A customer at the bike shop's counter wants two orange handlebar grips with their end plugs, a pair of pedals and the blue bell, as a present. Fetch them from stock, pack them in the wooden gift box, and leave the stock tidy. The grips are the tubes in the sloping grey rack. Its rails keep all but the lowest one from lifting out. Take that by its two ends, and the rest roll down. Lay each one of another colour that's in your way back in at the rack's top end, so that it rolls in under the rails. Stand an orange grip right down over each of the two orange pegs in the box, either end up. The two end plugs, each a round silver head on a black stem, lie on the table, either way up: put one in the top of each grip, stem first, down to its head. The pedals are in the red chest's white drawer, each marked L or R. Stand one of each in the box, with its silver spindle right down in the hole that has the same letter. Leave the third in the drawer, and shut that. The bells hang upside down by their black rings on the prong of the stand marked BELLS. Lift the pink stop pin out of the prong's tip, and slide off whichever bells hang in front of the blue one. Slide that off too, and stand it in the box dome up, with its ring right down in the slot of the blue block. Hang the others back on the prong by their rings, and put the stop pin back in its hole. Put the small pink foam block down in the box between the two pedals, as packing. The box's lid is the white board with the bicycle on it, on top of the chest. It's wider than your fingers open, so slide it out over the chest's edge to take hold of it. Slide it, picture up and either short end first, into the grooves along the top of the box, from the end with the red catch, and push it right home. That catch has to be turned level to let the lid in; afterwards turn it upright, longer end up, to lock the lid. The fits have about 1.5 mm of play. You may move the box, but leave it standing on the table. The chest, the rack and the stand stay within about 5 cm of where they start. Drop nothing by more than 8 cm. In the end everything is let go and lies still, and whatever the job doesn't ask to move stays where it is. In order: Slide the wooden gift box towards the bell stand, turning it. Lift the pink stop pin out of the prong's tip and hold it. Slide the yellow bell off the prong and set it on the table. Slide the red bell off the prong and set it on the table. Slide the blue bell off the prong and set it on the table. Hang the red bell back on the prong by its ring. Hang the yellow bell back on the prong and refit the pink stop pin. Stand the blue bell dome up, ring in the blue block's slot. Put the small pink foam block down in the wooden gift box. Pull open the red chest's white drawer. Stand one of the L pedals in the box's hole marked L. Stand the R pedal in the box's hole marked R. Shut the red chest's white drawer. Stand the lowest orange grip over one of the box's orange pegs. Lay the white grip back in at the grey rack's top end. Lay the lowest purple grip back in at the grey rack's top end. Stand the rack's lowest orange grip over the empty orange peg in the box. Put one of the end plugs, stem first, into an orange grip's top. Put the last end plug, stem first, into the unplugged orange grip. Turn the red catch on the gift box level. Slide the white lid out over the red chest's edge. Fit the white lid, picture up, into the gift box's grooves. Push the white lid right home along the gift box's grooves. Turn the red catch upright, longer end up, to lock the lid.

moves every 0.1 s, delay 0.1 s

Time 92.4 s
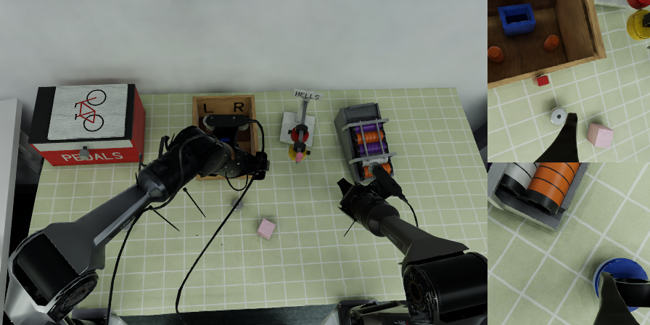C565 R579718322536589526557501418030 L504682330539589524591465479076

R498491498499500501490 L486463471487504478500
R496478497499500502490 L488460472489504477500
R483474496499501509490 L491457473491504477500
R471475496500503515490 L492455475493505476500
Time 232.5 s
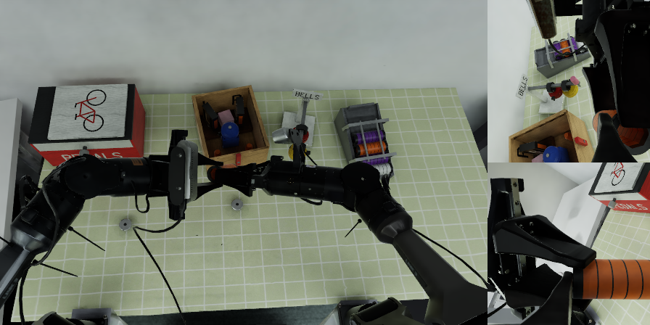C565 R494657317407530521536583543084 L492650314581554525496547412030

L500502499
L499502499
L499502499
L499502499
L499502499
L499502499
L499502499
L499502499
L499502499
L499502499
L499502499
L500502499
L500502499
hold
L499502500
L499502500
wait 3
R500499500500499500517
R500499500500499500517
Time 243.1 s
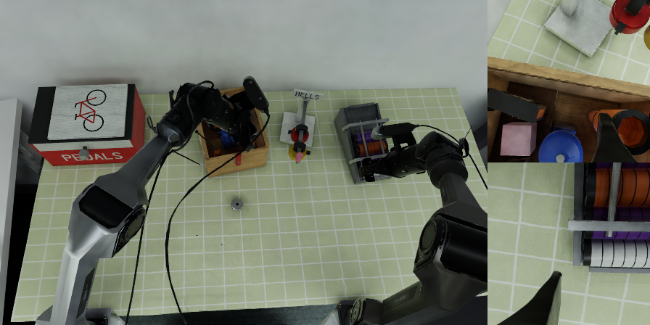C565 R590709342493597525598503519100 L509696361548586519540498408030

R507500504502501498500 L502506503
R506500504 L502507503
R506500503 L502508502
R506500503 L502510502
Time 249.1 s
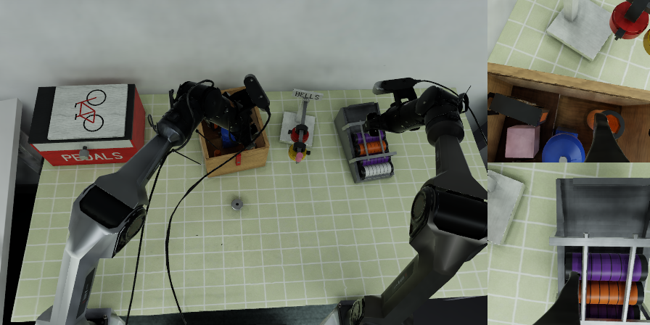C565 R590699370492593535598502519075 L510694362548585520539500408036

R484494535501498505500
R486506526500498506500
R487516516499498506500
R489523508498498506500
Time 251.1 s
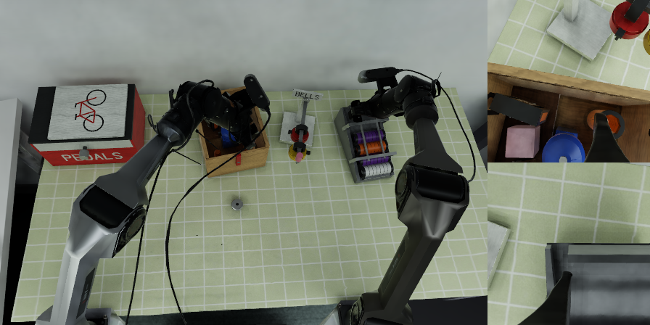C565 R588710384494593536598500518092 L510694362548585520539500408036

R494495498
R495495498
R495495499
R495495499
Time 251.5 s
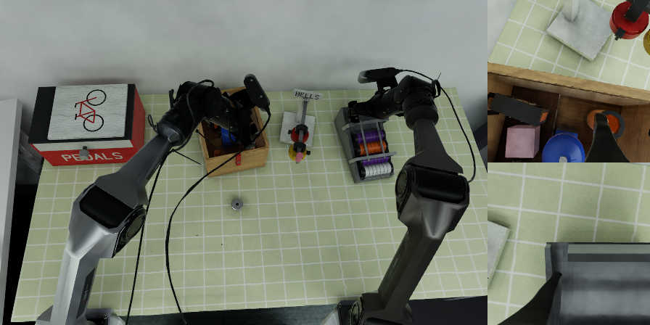C565 R588710384494593536598500518100 L510694362548585520539500408036

R494481494
R494468490
R496471475499499500500
R498480462497499500500
R500491458496500500500
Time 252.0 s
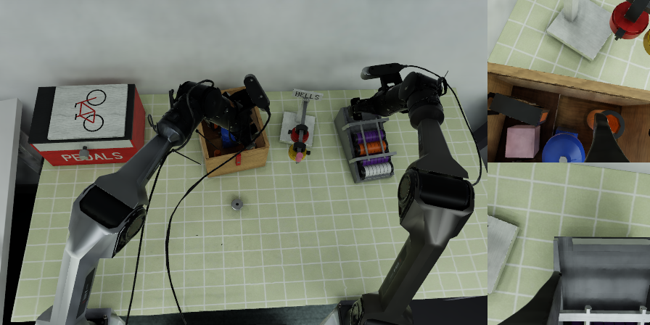C565 R587703381494592538598499518100 L510694362548585520539500408036

R503502456495500500500
R504507457496499500500
R504509456497499499500
R503506468
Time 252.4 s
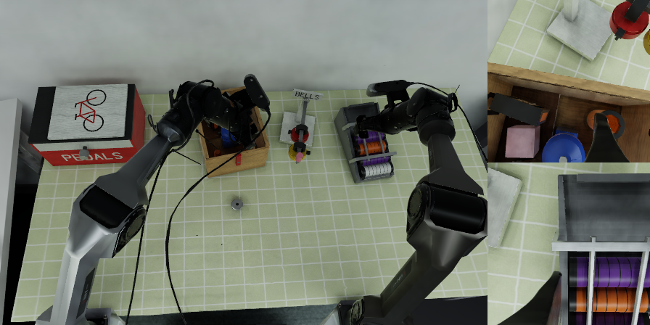C565 R589704367494595532598500518100 L510694362548585520539500408036

R502505470499500500500
R502505470499500500500
R502505469498500500500
R501504475
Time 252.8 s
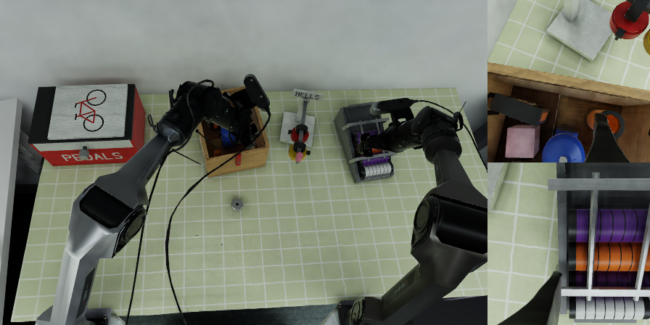C565 R591706356495596529598499518100 L510694362548585520539500408036

R500502480
R500502482
R499501484500499500500
R499501486
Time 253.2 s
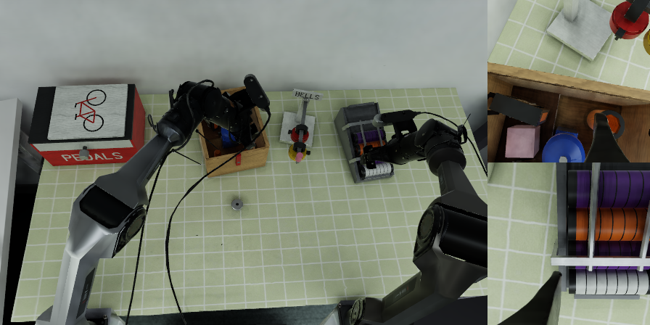C565 R592708350496596528598499518100 L510694362548585520539500408036

R498500488
R498500490
R498500490500500501500
R498500490
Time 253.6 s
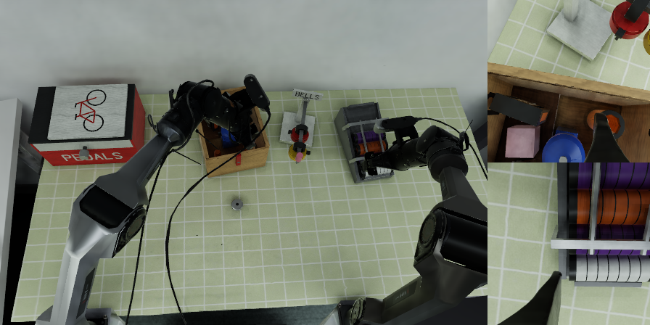C565 R593709347496596527598499519100 L510694362548585520539500408036

R498500490
R498499492
R497499495
R497498497
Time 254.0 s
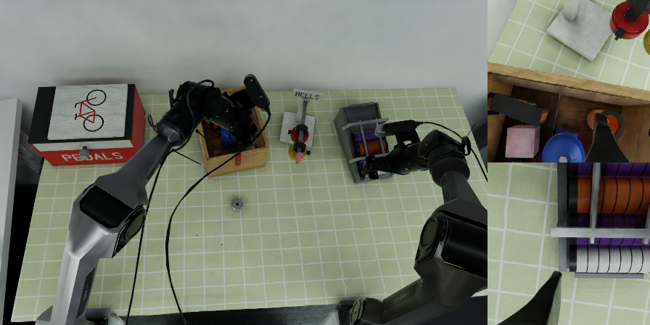C565 R593709344496596527598499519100 L510694362548585520539500408036

R497498498
R497498498
R497498498
R497498497
R497498497
R497498498
R497499498
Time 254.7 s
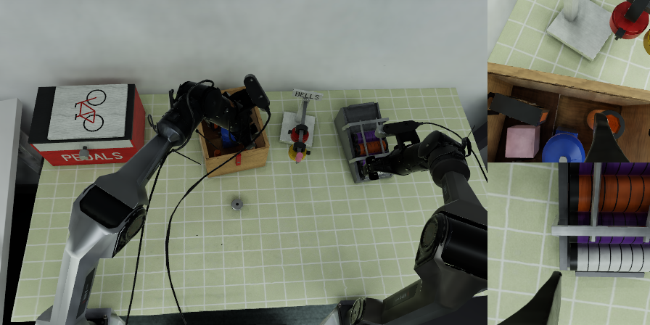C565 R593709344495596527598499519100 L510694362548585520539500408036

R498499498
R498499498
R497499499
R498499499
R498499498
R498498499
R497499499
R498499498
R498498499
R497499499
R498499499
R498498499
R497498499
R498499499
R498499499
R498499498
R497506501
R497513504
R496518506
R495520505
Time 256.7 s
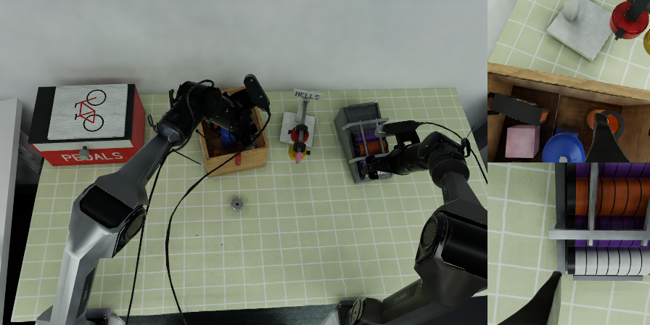C565 R594710345496596529598499518100 L510694362548585520539500408036

R494517503
R494515502
R494513501
R494513501
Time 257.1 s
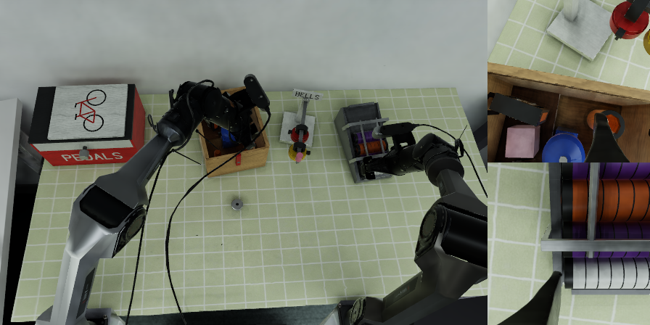C565 R594714347496596529598499517100 L510694362548585520539500408036

R494512501
R494512501
R494512501
R494510500
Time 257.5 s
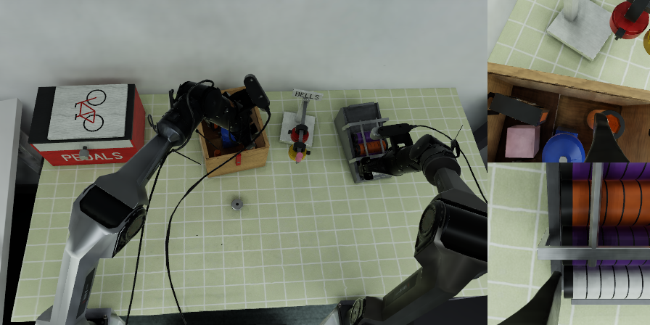C565 R594717348496596529598499517100 L510694362548585520539500408036

R494508499
R494506498
R494505498
R494505497
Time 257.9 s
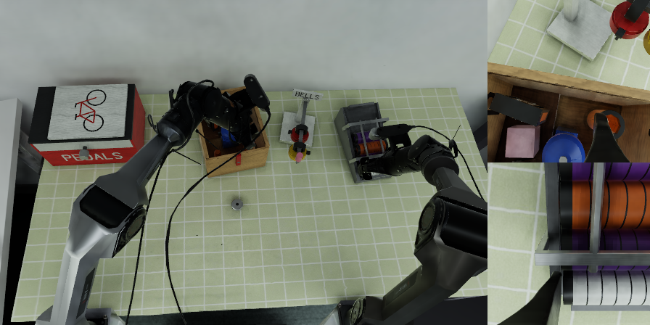C565 R594719348496596529598499517100 L510694362548585520539500408036

R494505497
R495504498
R496503499
R497502499
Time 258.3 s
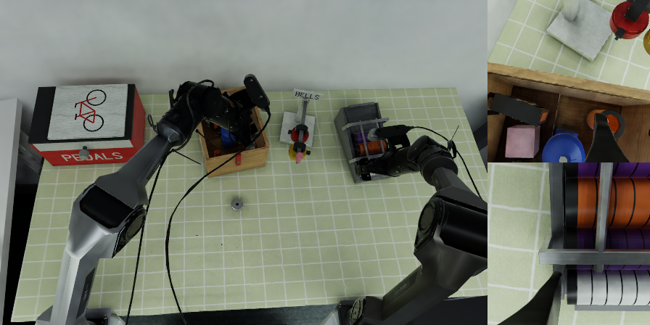C565 R593719348496596528598499518100 L510694362548585520539500408036

R497502499
R497502499
R497502499
R497502499
R497502499
R498502499
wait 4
R499500499500501500470
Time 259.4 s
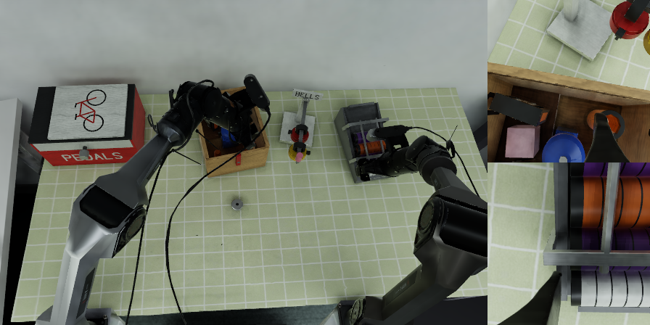C565 R592720348495596528598500518100 L510694362548585520539500408036

R500500499500501500470
R500500500500501500482
R501499500500500500487
R500499500500500500487
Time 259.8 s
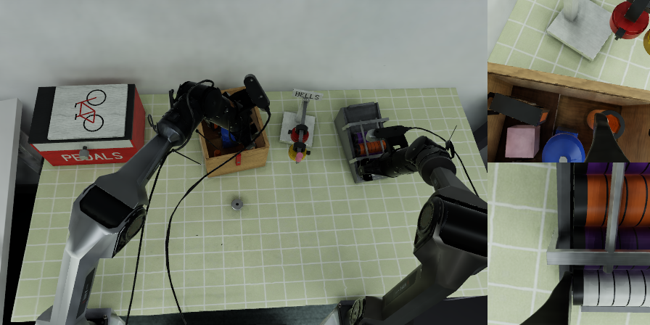C565 R592720347495596528598500518084 L510694362548585520539500408036

R501499500500501500487
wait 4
R500497499
R500494498
R500493497
R500491496
R500488496
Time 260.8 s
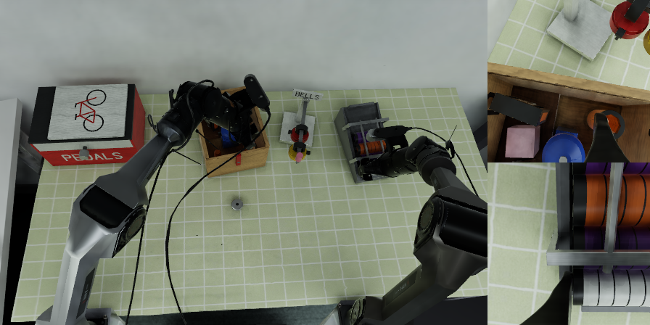C565 R592720347495596528599500517084 L510694362548585520539500408036

R500489496
R501488495
R501488495
R502488495
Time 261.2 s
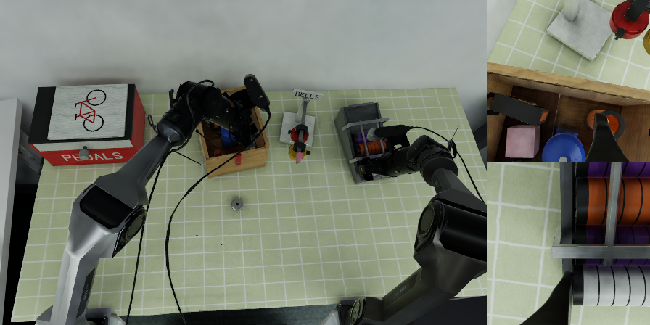C565 R592718347495596528598500517084 L510694362548585520539500408036

R503488495
R503487495
R503488496
R503488495
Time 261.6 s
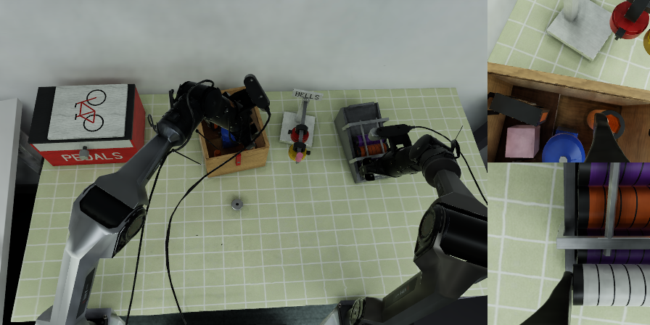C565 R591715346494596527598501518084 L510694362548585520539500408036

R503487495
R503488496
R503488496
R503487496
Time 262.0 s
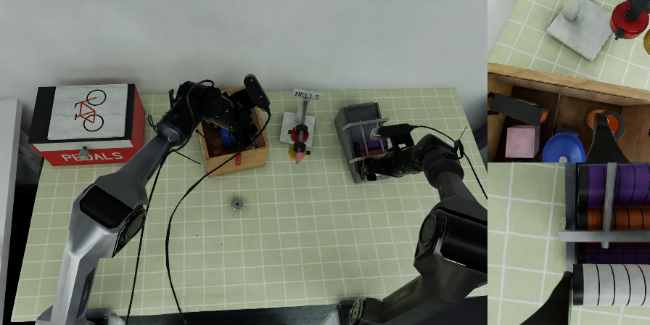C565 R591713345494596527598501518084 L510694362548585520539500408036

R504487496
R504487496
R504486496
R504488498
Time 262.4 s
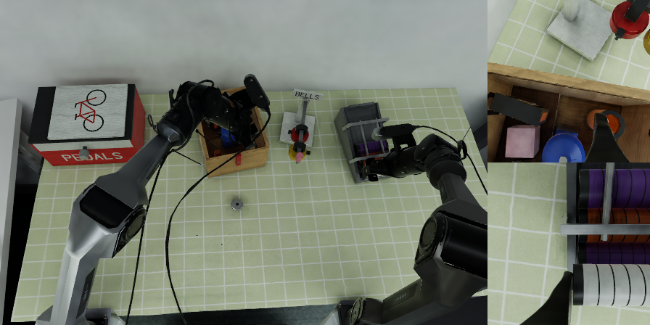C565 R591711343494596527598501518084 L510694362548585520539500408036

R504490499
R504492500
R504492501
R504492501
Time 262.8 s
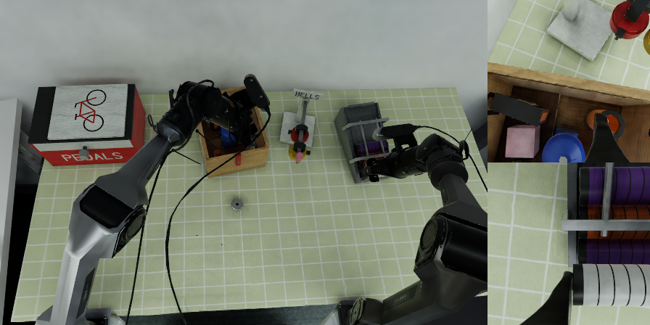C565 R592710343494596527598501518084 L510694362548585520539500408036

R503493501
R502495500
R502495500
R502495501
R502495501
R502496500
R502496500
R502496500
R502496500
R502495501
R502496500
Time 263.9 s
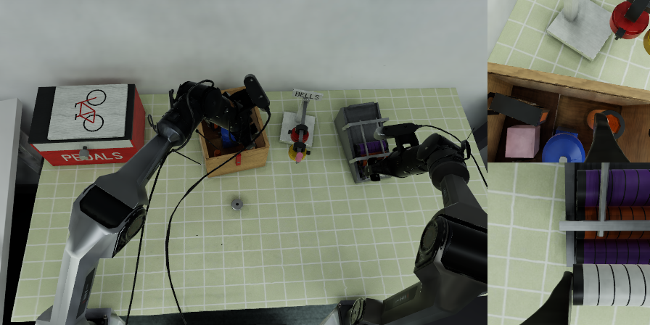C565 R592709343495596527598501517084 L510694362548585520539500408036

R502497500
R501498501
R501498501
R501498501
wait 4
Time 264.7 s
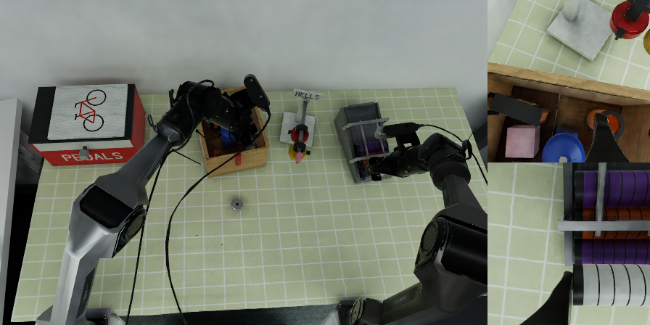C565 R592708343495596527598500517084 L510694362548585520539500408036

hold
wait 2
R498493513
R496485525501500499490
R494483536503500499490
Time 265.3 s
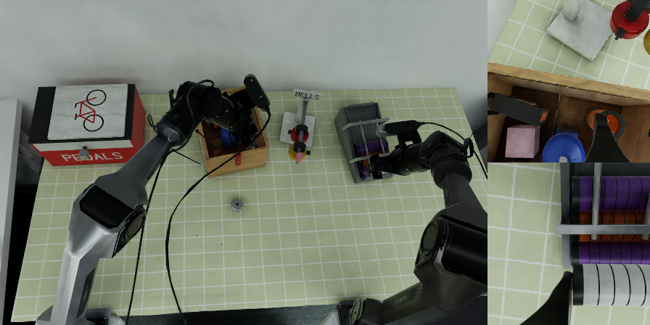C565 R593706345496596529599499517084 L510694362548585520539500408036

R491488540503499499490
R490492541502500499490
R492497530
R492496530501500500490
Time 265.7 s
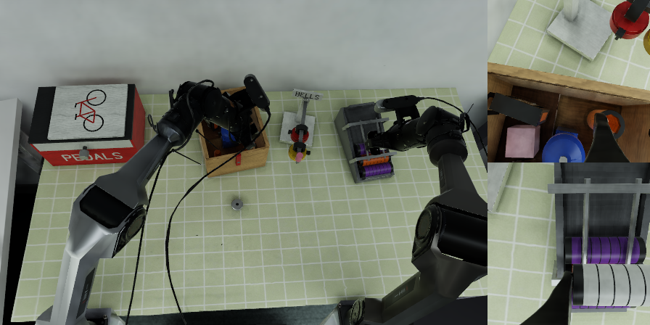C565 R591700358498594533598496517084 L510694362548585520539500408036

R492495533502500500490
R492493539502500499490
R493497528
R492498529501500499490
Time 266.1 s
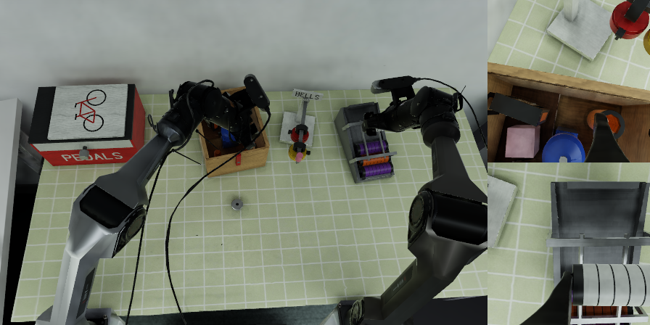C565 R590697369499593537599495516084 L510694362548585520539500408036

R491498533502500499490
R493499528
R493510521501500499490
R494521515500500498490
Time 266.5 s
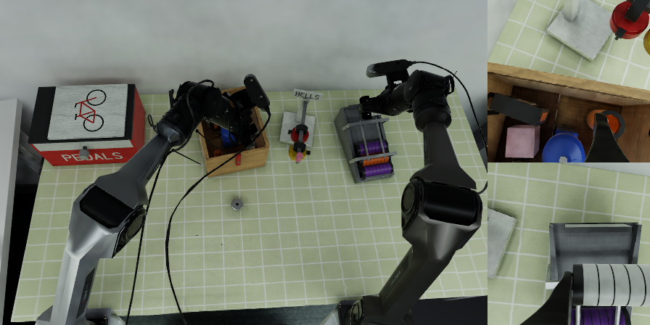C565 R589695379501592539598493516084 L510694362548585520539500408036

R495529513500500497490
R496531514501501496490
R494527511501501496490
R492524508
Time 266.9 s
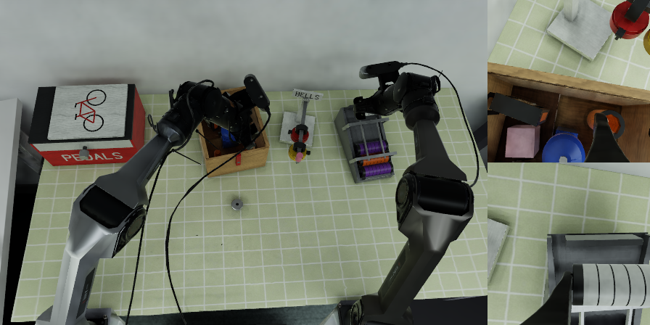C565 R588701382504592539598489515084 L510694362548585520539500408035

R490518505
R489513503
R490510502500498503490
R493509502499497506490
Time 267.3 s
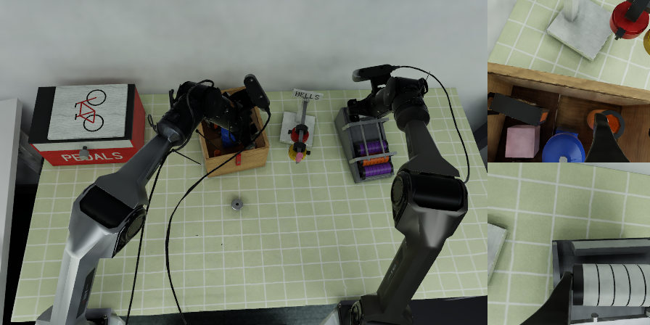C565 R586705383506592539598488514084 L510694362548585520539500408035

R494509502499497508490
R496509502498497509490
R497508501498498508490
R497507501499498506490
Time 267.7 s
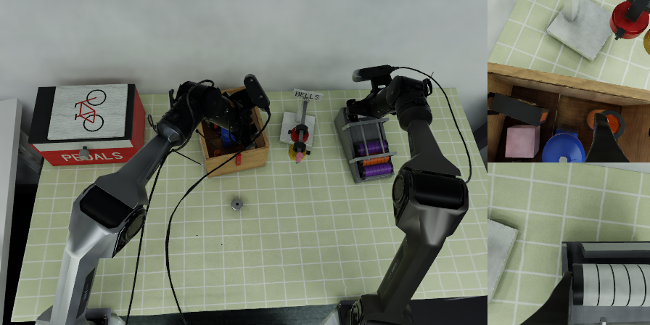C565 R585706383498592538598495517084 L510694362548585520539500408035

R497507501499498504490
R497506501499499503490
R498506501499499502517
R498505500500500501517
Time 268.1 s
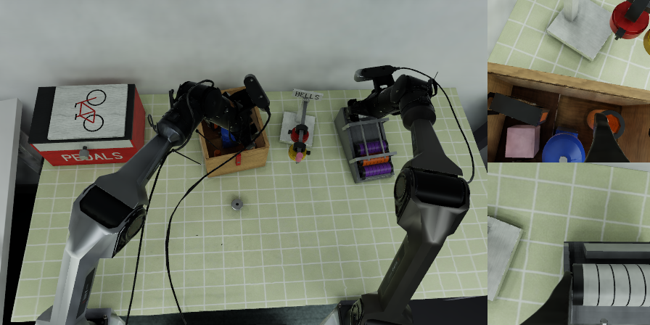C565 R585706383494592538598499518086 L510694362548585520539500408035

R498505500500500501513
R498506500
R498506500
R498506500
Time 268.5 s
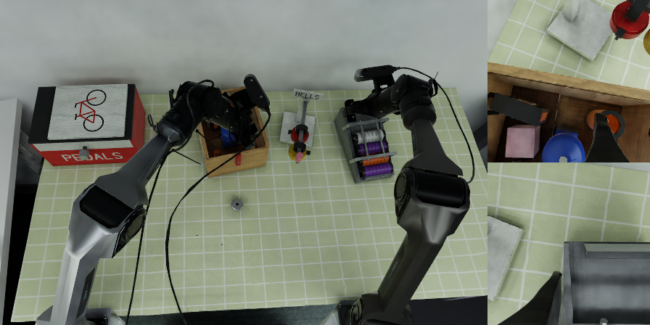C565 R585706383494592538598499518100 L510694362548585520539500408035

R498506500
R500492496
R502477492
R505478478498500500500
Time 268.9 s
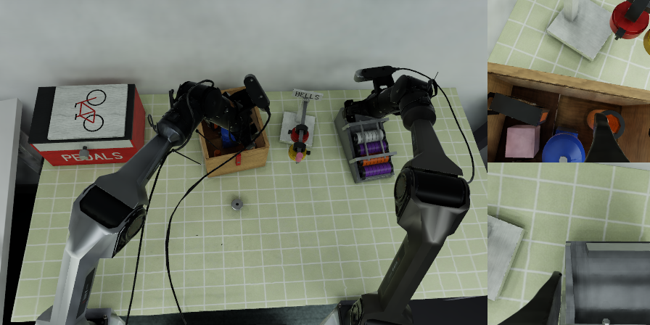C565 R584706383494592538598499518100 L510694362548585520539500408035

R507482465497499500500
R507490463497499499500
R507502460496499499500
R507508460496500500500
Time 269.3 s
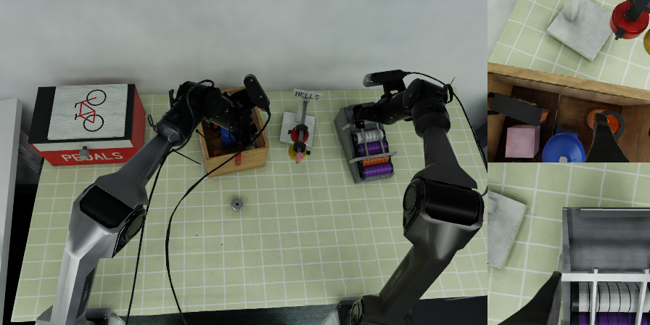C565 R587701373494593535598500518100 L510694362548585520539500408035

R508510459497500499500
R506506471
R506506472499500499500
R506506473
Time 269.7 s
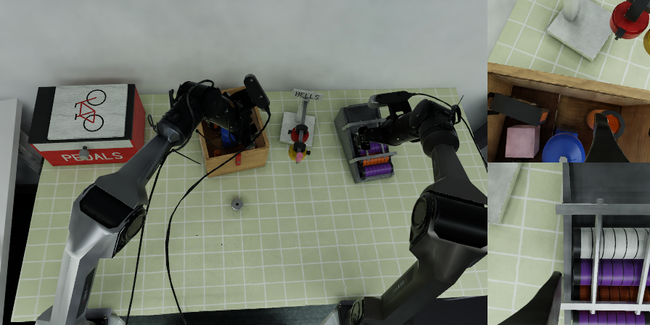C565 R589704361494595531598500518100 L510694362548585520539500408035

R506506472499500499500
R505504479
R504503483499500499500
R503502485
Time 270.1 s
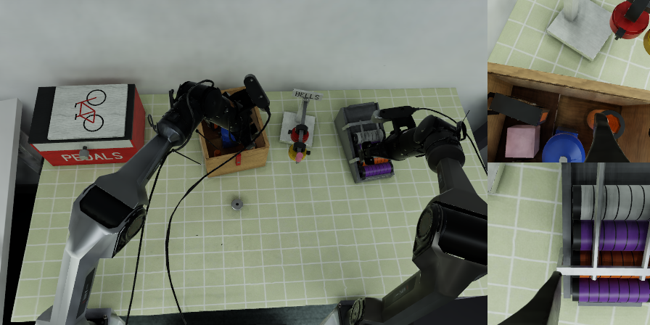C565 R591707352495596529598500518100 L510694362548585520539500408035

R503502486
R503502488
R503501491500500499500
R502500493
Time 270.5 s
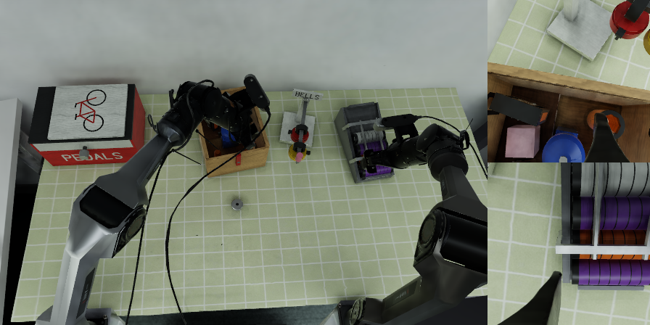C565 R592708348495596528598500518100 L510694362548585520539500408035

R501500493
R502500493500500500500
R502501492
R502500494
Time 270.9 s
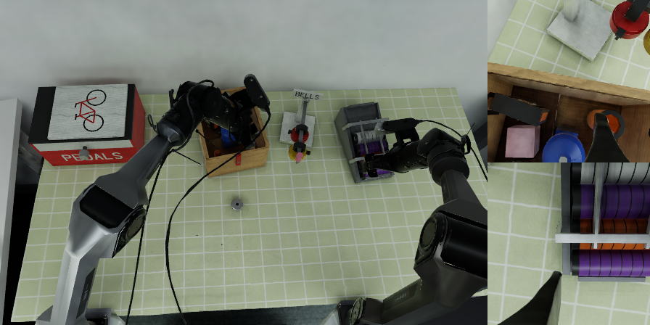C565 R593708345495596528598500518100 L510694362548585520539500408035

R501500497
hold
hold
hold
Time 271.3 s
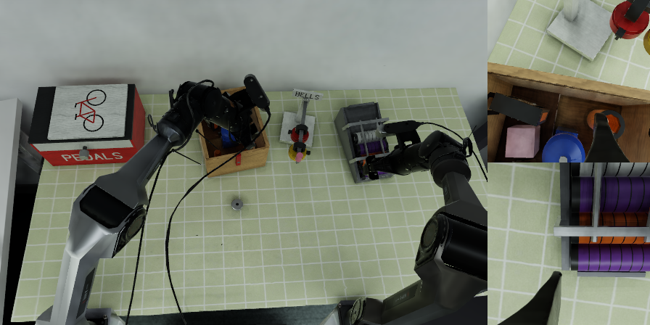C565 R593709344495596528598500518100 L510694362548585520539500408035

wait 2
R499506502
R499514505
R498519507
R497524508
R496525506
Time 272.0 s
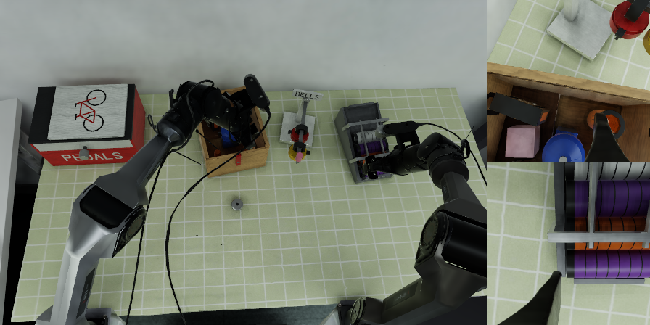C565 R594711346496595529599499517100 L510694362548585520539500408035

R496524506
R496520505
R496517504
R496512502
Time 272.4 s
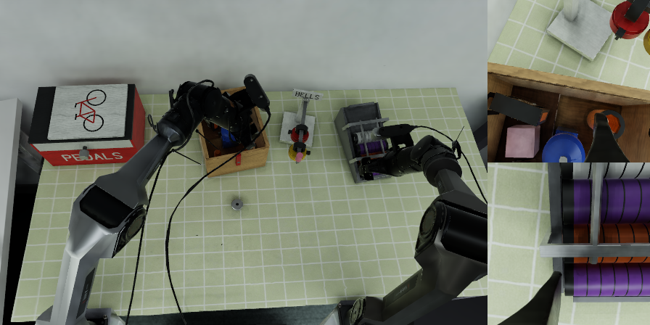C565 R594717347496595529599499517100 L510694362548585520539500408035

R496509501
R496507500
R496506500
R496506500
